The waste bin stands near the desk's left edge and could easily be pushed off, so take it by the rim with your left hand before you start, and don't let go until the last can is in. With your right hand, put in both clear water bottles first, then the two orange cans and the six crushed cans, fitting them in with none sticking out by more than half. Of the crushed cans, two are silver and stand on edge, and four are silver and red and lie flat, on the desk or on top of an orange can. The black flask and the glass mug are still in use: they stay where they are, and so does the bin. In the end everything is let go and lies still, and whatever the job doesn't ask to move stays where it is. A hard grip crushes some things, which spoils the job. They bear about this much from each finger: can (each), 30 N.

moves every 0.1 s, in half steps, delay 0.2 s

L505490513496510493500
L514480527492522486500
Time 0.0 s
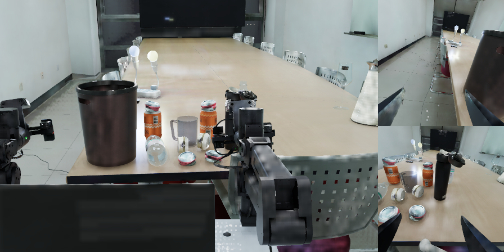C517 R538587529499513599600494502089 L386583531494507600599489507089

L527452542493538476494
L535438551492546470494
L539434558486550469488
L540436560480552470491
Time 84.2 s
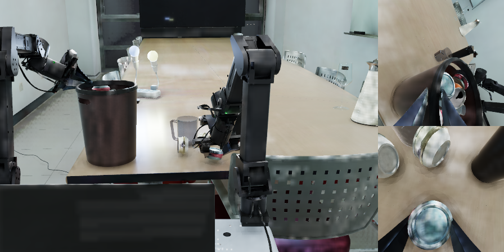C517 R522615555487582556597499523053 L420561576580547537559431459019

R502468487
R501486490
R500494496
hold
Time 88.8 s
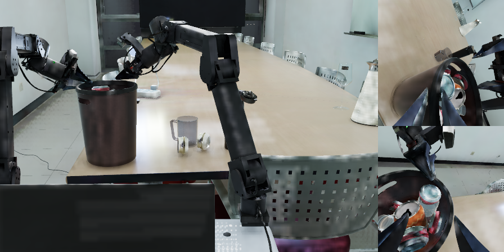C517 R449551574419552527522485596067 L420561576580547537559431459019

R610530493489556493500
R592556494487558494500
R580570494487560494500
R570582493488564495500
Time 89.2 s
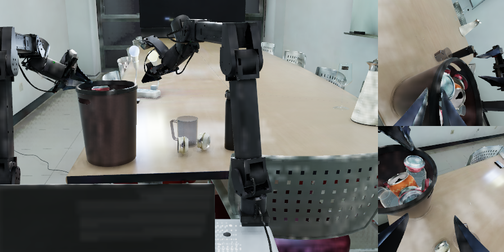C517 R472556571435560546551490585067 L420561576580547537559431459019

R565584492489564497500
R558584491488564500500
R554586493488566500500
R548584490489564502500
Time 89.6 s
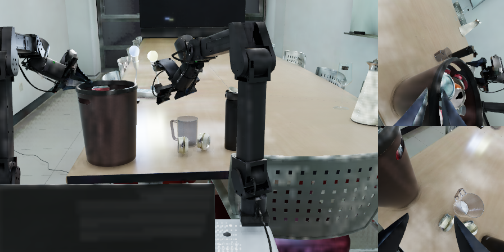C517 R486575566460569560579493561067 L420561576580547537559431459019

R547582489490564503500
R539568491491558505500
R532558495493550504500
R521548504496536505500
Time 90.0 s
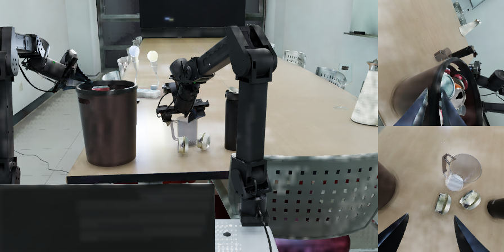C517 R494592562485576563596496528067 L420561576580547537559431459019

R514542512499526503500
R508522514501514502500
R507506508503508501500
R505496504
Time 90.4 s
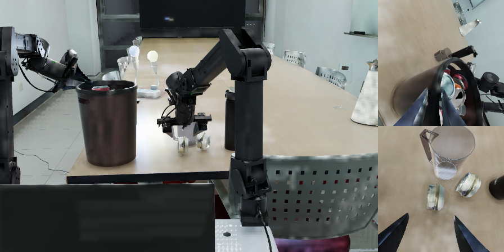C517 R497602562496578562600498509067 L420561576580547537559431459019

R505496504
R506496503
R506498503
R504498502
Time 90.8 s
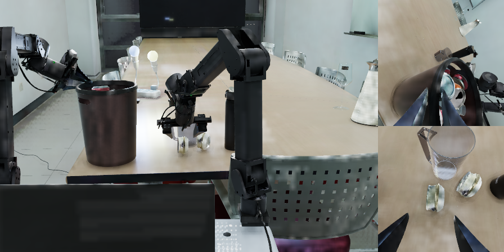C517 R497602562496578562600499508067 L420561576580547537559431459019

R501498502
R501498502
hold
hold
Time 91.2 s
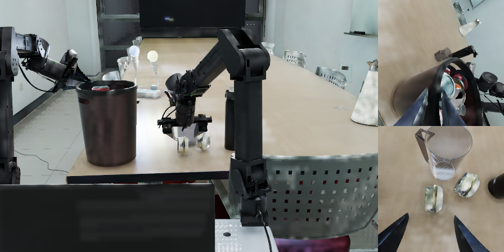C517 R498602563497578563600499506067 L420561576580547537559431459019

R498518520
R496538537
R494550545500498500494
R492548545500498500494
R489534537501496502491
R492524526501496502494
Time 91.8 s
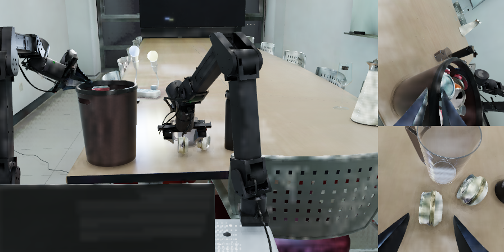C517 R497610569499578563600498505064 L420561576580547537559431459019

R495510515501496502487
R494504506500496500487
R495502503498498501487
R494502501498498501487
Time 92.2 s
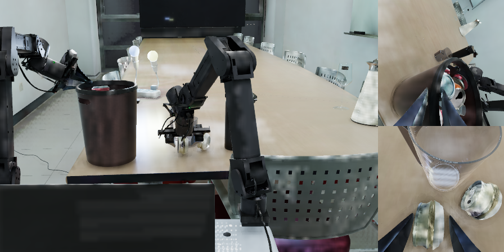C517 R497614573498577563600498505049 L420561576580547537559431459019

R496504500498498501487
R497504499498498501487
R497504499498498501487
R496504498498498501494
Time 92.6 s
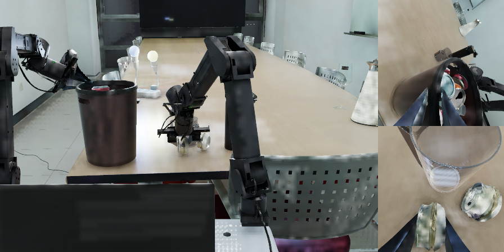C517 R497613573498577564600498506034 L420561576580547537559431459019

R498504497498498501494
R499492498498498501494
R499482498499498498504
R500462493
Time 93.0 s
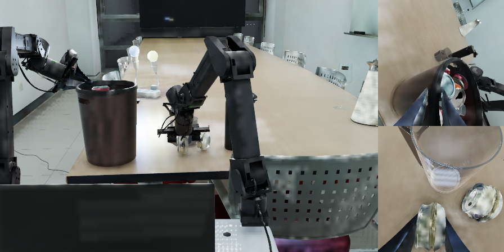C517 R497613573497577563600499506034 L420561576580547537559431459019

R503440494
R503440494
R504454491
R505476492
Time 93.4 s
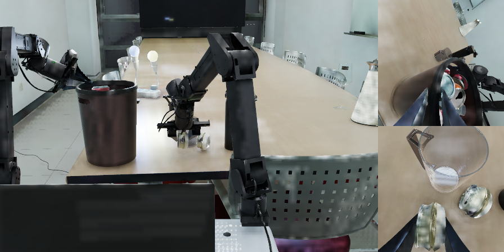C517 R496607572496578562600499507034 L420561576580547537559431459019

R506486499
R505490501
R504490502
R504490502
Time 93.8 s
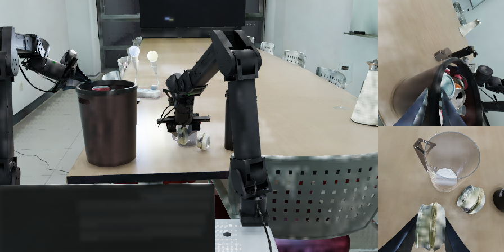C517 R496604571496579562600498508034 L420561576580547537559431459019

R504488502
R504490502
R503494501
hold
hold
